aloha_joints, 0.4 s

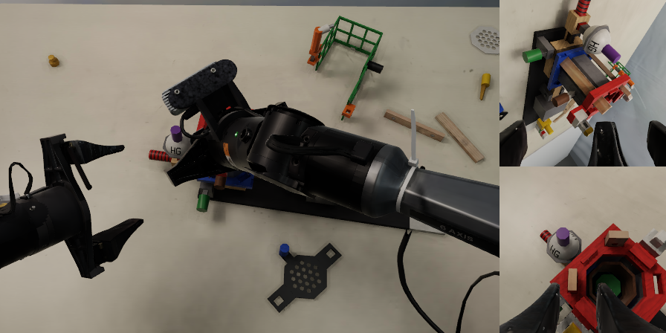R joints 57 100 -76 -23 35 37, 295 63 187, 51 35 -79, 57 -82 0, 29. L joints 2 51 -22 -67 42 -42, 224 174 190, 60 -56 -57, 76 19 61, 90. Camera -4 23 705, 44 -2 -90, -1 -100 1
[0.043, 0.889, -0.392, -1.167, 0.734, -0.725, 0.90, 0.996, 1.753, -1.321, -0.408, 0.619, 0.645, 0.29]

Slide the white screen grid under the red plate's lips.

[0.043, 0.889, -0.392, -1.167, 0.734, -0.725, 0.90, 0.740, 1.778, -1.541, -0.200, 0.804, 0.339, 0.40]
